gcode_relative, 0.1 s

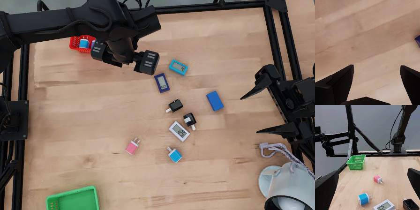R -58 -226 220, -25 97 2, 96 25 -8, 80. L 134 69 80, -6 -4 -100, -38 -92 6, 52. Camera -129 1 722, 21 -2 -98, -8 -100 0

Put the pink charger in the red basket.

T2 G91 G1 X-37.9 Y-2.8 Z-2.2 A0.4 B-0.6 C-2.5 S52.7
